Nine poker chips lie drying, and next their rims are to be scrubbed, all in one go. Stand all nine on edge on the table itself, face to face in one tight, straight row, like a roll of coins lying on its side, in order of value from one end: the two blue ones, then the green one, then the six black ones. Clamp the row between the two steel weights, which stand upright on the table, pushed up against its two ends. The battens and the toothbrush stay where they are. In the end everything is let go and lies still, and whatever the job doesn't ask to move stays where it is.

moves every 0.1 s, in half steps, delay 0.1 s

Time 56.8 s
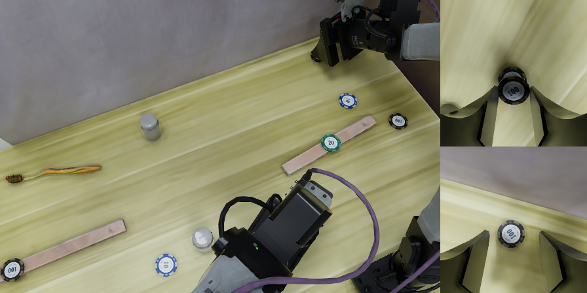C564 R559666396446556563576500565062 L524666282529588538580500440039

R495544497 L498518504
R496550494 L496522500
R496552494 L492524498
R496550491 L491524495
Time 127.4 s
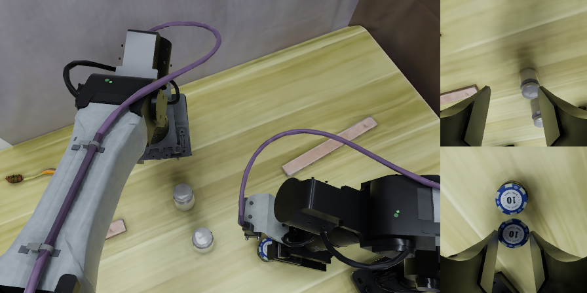C564 R531662280456590503511502599039 L473646317496594534599500512060

R478482509508504511490
R479484510506504510490
R479484510506504510490
R480484508506504510490
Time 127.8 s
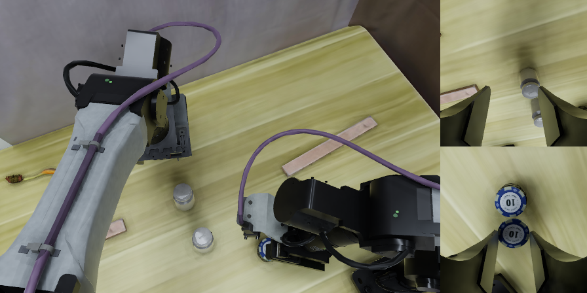C564 R530662281455589504511501599039 L473646316495594533599501512060

R484486505505504507490
R487488503504502506490
R492488503
R493490501
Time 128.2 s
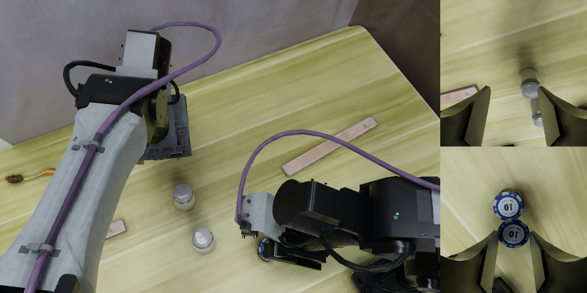C564 R529661281453588507513499599039 L473646316495594533599500512060

R495490502
R496490500
R496490500
R496492500
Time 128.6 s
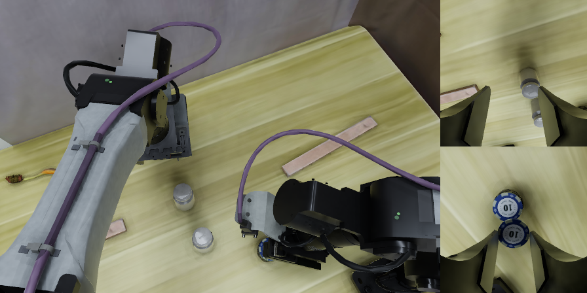C564 R528661282452588507513499599039 L473646316495594533599500512060

R497496501
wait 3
R486502497
R473502495
R471504495
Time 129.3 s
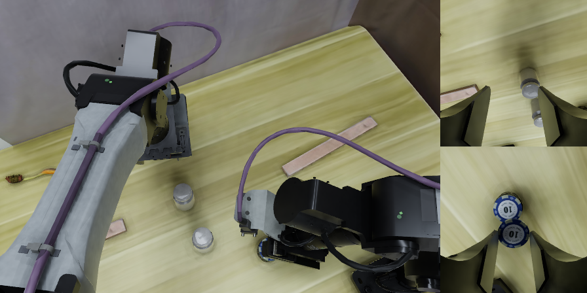C564 R527659282451587507513499599039 L473646316495594533599501512060

R471512495
R477516497
R479516498
R485516499
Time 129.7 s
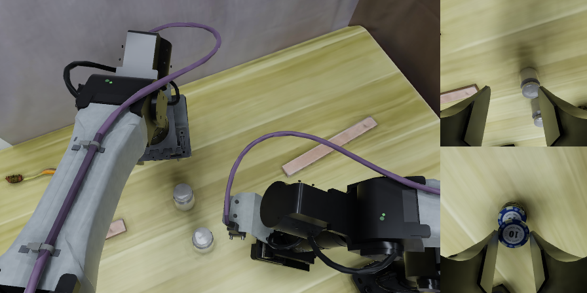C564 R523660281451587506512500599039 L473647316495594533599501512060

R489518499
R494522499
R498526499
R504530500
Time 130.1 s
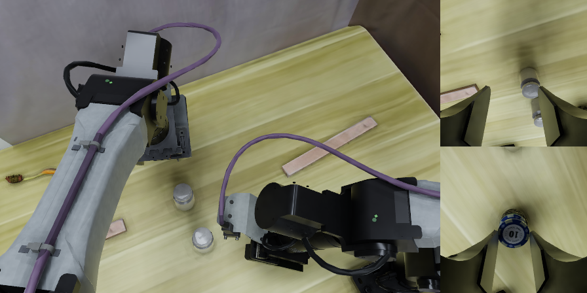C564 R521661281449586507512500599039 L473647316495594533599501512060

R510536498499502493490
R514536498500502491490
R517536497498502490490
R519532498498502490490
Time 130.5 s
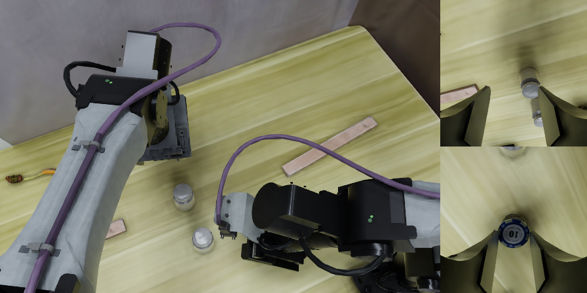C564 R519661281448585507512500599039 L473647316495594533599501512060

R519532498500500491490
R520532496498500490490
R520532496498500490490
R517526497500500491490
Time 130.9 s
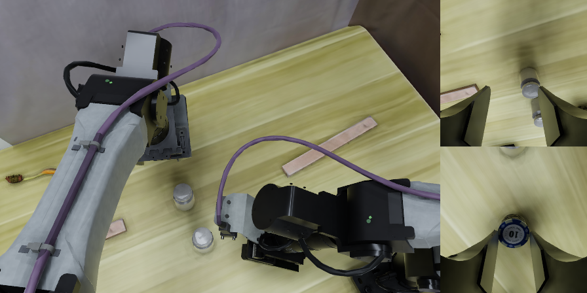C564 R520663281449586507513500599039 L473647316495594533599501512060

R510514498
R503504499
hold
hold
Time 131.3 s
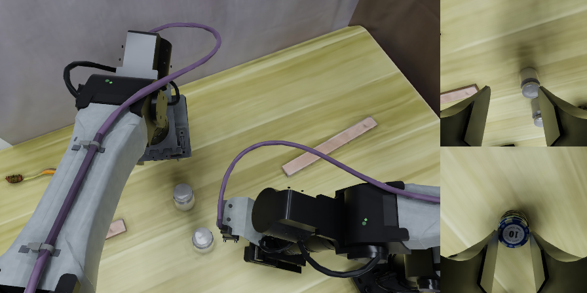C564 R522665281452587507512499599039 L473647316495594533599501512060

R502502501500500500536
R502502501500500500536
R502514501500500500527
R500522500
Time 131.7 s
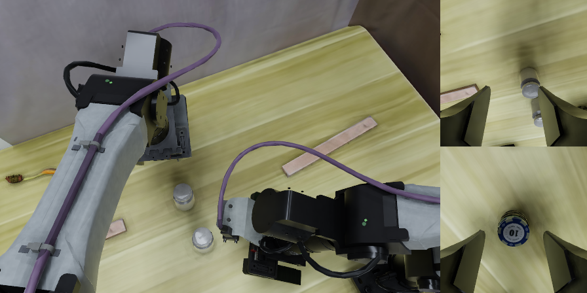C564 R522665281451587507513499599073 L473647316495594533599501512060

R500524500
R497520501
R493516501
R493516501
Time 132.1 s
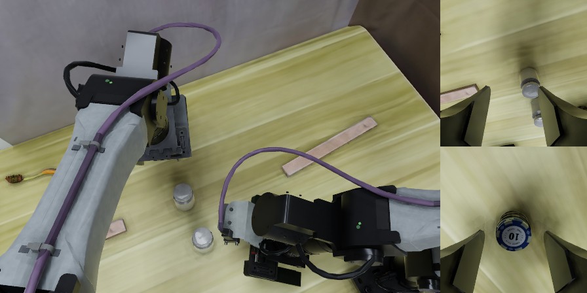C564 R522669281453588507512499599074 L473647316495594533599501512060

R495516502
R495514502
R495512502
R495506502
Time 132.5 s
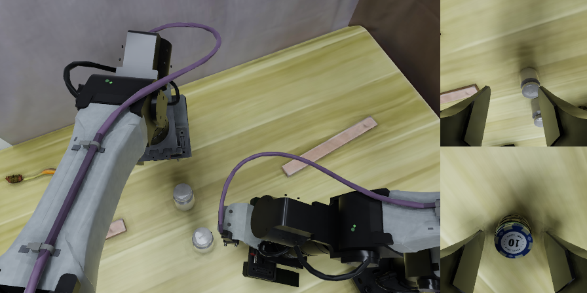C564 R522672281452588507513499599074 L473647316495594533599501512060

R496502500
R497500501
hold
hold
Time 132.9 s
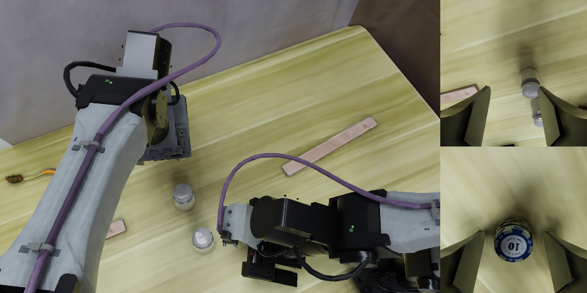C564 R522673281451587507513499599074 L473647316495594533599501512060

hold
R500500500500500500460
R500500500500500500460
R500500500500500500505
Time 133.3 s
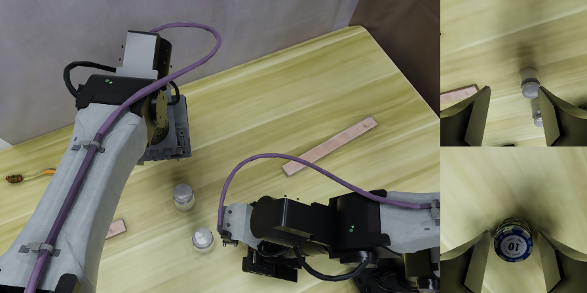C564 R522673281451587507513499599049 L473647316495594533599501512060

R500500500498500499525
R500500500498500499518
hold
hold
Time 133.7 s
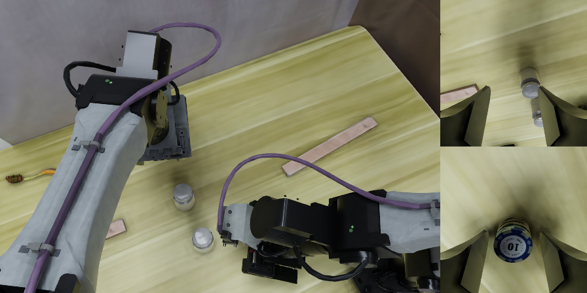C564 R522673281452587507513499599064 L473647316495594533599501512060

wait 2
R500490500
R500480500
R500458500
R500436500
R497410501501502503500 L503494499
R503396504 L504488497502500501500
R512414504 L504488497
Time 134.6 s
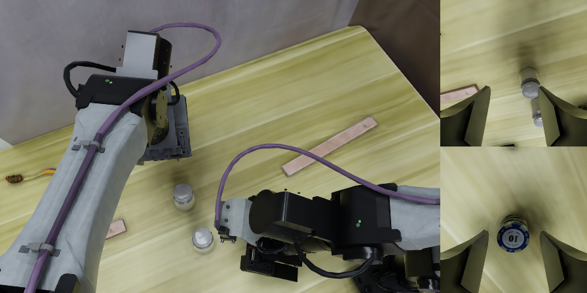C564 R520665281450587507513499599064 L473647316495594533599501512060

R534434522498518495500 L510482494511502501500
R554450543497534492500 L516476490517504502500
R565456562499544493500 L529470483528508503500
R566454569499548497500 L539462493539510502500
